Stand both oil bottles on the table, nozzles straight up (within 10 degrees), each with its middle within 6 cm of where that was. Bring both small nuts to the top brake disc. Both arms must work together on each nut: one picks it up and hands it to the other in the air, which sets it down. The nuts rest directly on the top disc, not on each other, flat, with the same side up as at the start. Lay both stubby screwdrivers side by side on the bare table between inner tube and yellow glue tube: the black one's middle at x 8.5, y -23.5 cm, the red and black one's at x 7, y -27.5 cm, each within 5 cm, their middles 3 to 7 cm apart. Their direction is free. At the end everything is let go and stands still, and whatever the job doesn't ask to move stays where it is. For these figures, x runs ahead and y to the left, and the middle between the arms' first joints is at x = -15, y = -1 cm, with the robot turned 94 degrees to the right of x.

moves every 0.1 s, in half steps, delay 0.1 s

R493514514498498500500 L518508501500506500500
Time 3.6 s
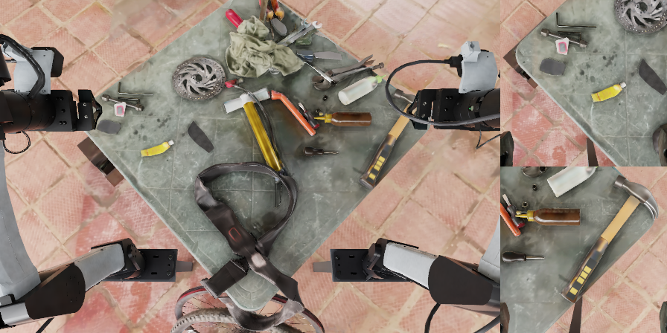C572 R589631321499589545600502498098 L415628322500586551600499500098

R487528527496498500500 L536516502500514500500
R474558555490494500487 L570530505500526502493
R463580572484494497487 L596536504504534502493
R456598586480494497484 L616546503502542502491
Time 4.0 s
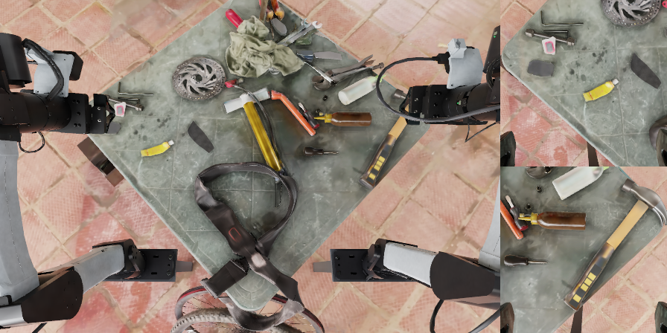C572 R586636327497590543600503502089 L422632323505587549599500490094

R456604590478494495490 L622550501502542502495
R456604592478496495486 L624554504500544502492
R454604594480494495490 L624556502500544502494
R454598598484494493485 L626558504500544502492
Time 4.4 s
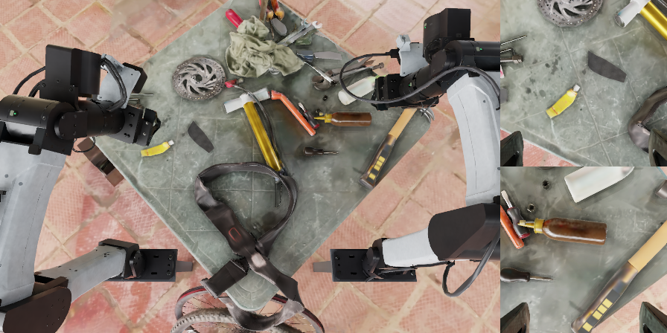C572 R577655342495596529600502508070 L444641324518586547593501462084

R453586606488494493489 L628564506498546504494
R453582608490492494485 L628568506496546504491
R453584610490492496490 L628566506498548504494
R451586610488492495486 L628566506498550506492
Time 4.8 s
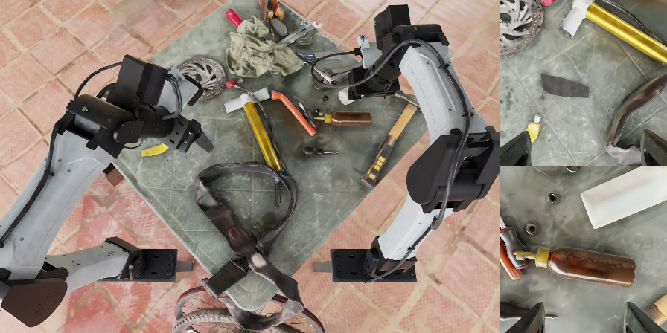C572 R569673359496598517599501513050 L466651325529586541579502439073

R449588608488490495490 L630566504498554506494
R450590592490492496489 L634564502498556504492
R454592578492492496494 L638554504500558500494
R466572547 L644542506504558498492
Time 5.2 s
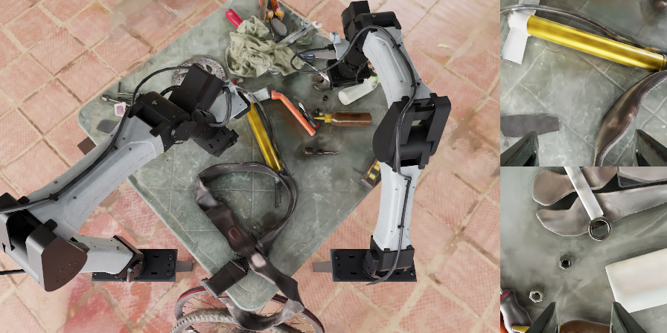C572 R561690375497600508598502518034 L487665326535589529561503420063

R477558527 L646538509504560496494
R487526513 L648542507504560496492
R494512506 L648544509502560494494
R496508500 L648544507502562494491
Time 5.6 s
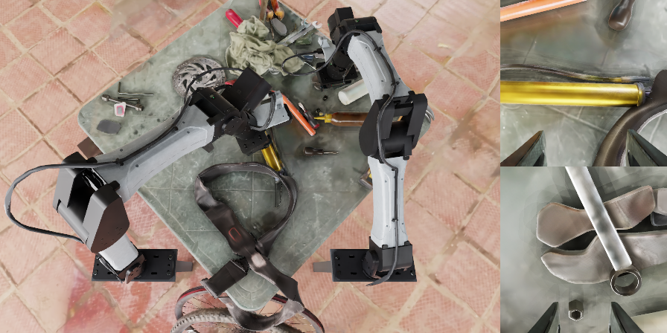C572 R558698379497600507598501520033 L509675328540590518536503407053

R496508502 L648544505502562494494
R496506502 L630552500502556494494
R496506502 L614560497502548494500
R496506498 L574554495500532494500
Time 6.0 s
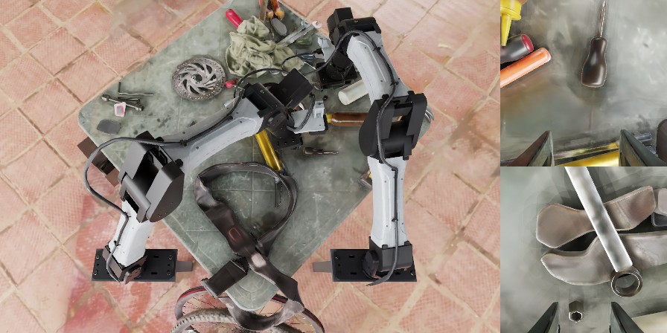C572 R558698379498600507598501520033 L528683330543590507512502401045

R498506498 L546546496500520494500
R500506498 L528520497500512492500
L522504497500510492500
L516500495500508494500
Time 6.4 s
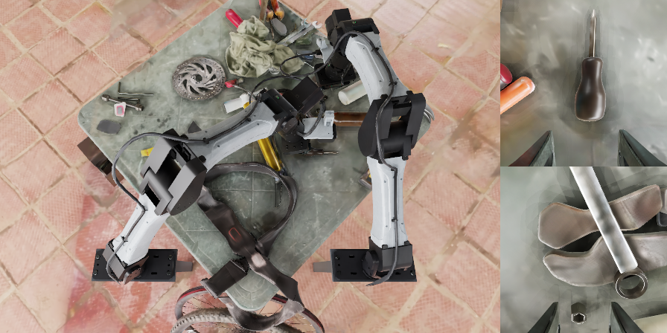C572 R557699379498600507598500520033 L536692330543590503501502400044

L516500495500508496500
L514502495500506496500
L514502495498506496500
L512502497498506496500
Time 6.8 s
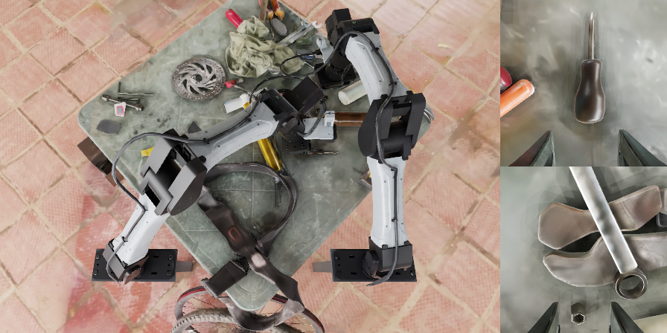C572 R557699379498600507598500520033 L536692330544590502500503400044

L510500498
L506496500
L504494500
L502496500
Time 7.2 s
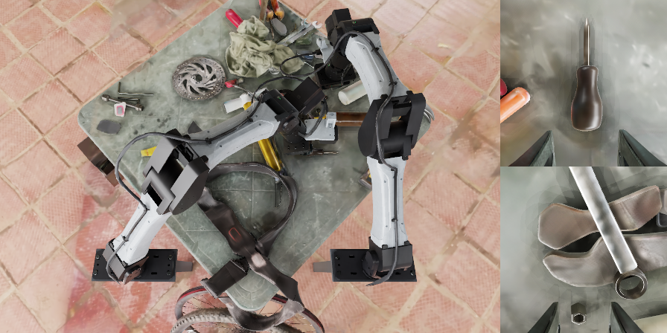C572 R557699379498600507598500520033 L538693329545589501497502400044

hold
hold
R499506484496504500500 L506518500
R500512466490508500500 L512536499
R499516468490508500490 L516562497500500502494
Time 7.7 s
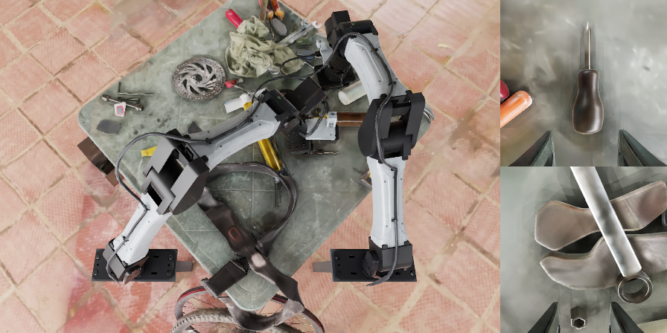C572 R557702377499600504598500519033 L539693330546589501497503400044

R497504488500504500490 L516584493498500504494
R494504494502502502495 L506578490496500506500
R490512492 L496566490494498508500
R490516492 L490542492496496508500
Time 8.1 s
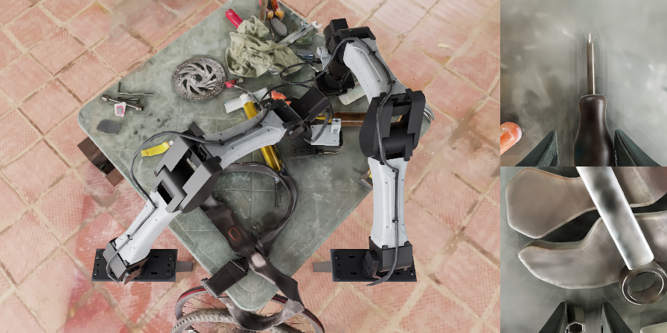C572 R559705376501600503599498516023 L544702330548588501495504400038

R490522492 L488528493496496506500
R490522492 L488522493496496506500
R490522492 L486520495496496506500
R490522492 L486520495496496506500
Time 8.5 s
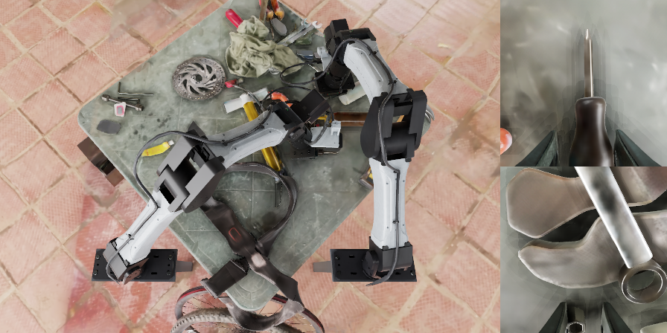C572 R559705376501600504599498516023 L544703330548588501495504400038

R490522492 L488522495496496506500
R490522492 L488522495496496506462
R490522492 L490518498498496506462
R490522492 L492492500500498504474
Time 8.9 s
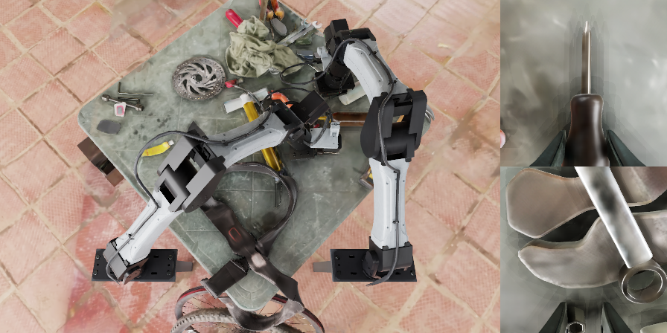C572 R559705376501600504599498516023 L543704329547588500495503400027

R490522492 L492472500500498504474
R490522492 L476434499500498504474
R490522492 L466394502
R490522492 L442362505506500494490
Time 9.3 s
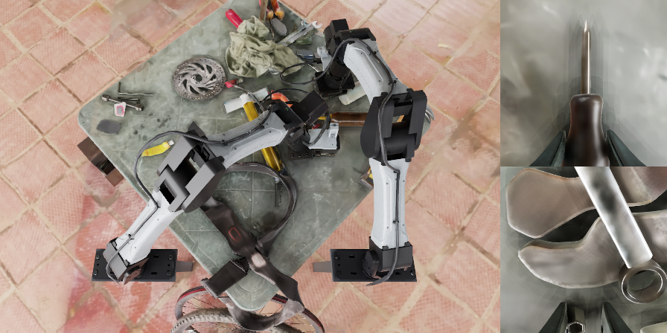C572 R559705376501600504599498516023 L540704327542591496496498400027

R490522492 L430332509513500487490
R490522492 L398336505515500485490
R490522492 L380362499513502485490
R490522492 L366404486509504488490
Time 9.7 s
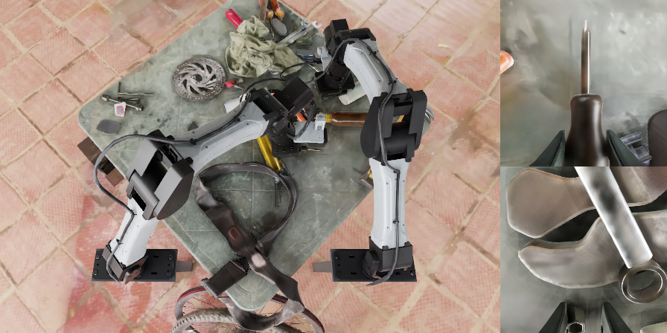C572 R559705376501600504599498516023 L526688325541591498498499400027

R490522492 L363432480506506490490
R490522492 L363448476506506490490
R490522492 L365454476509506488490
R490522492 L365458476509506488490
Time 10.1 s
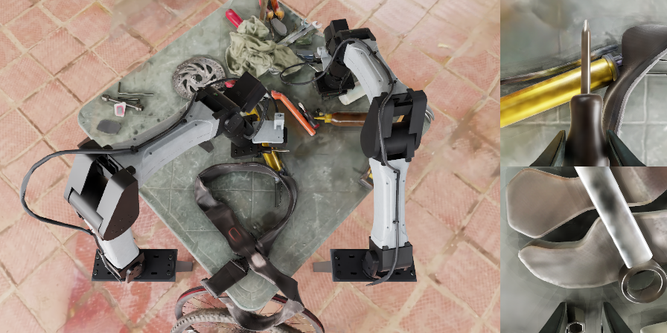C572 R559705376501600504599498516023 L501682321541591497500497400027

R490522492 L367462478509506488490
R490522492 L367466474508508490490
R490522492 L367470472508508490490
R490522492 L367472472511510488490
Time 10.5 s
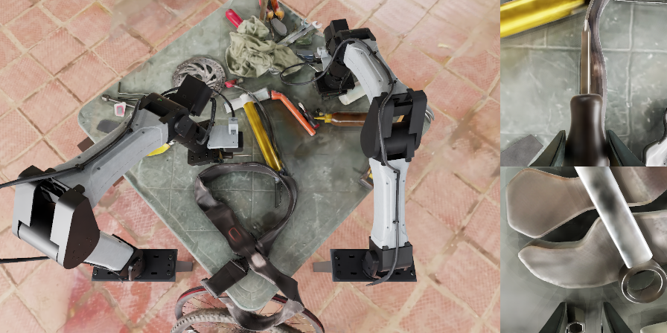C572 R559705376501600504599498516023 L477681317541591497504495400027

R490522492 L367474474513510489490
R490522492 L369478474512512491490
R490522492 L371482474514514491490
R490522492 L379508477516516491490
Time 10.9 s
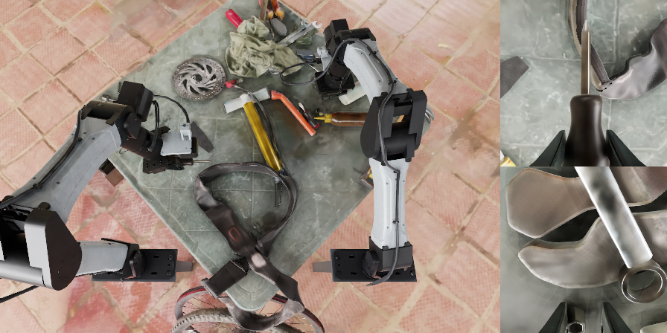C572 R559705376501600504599498516023 L452680312543590497508492401027

R490522492 L385534479516516493490
R490522492 L415568480514518493490
R490522492 L441592487514518495490
R490522492 L468590489510516496490
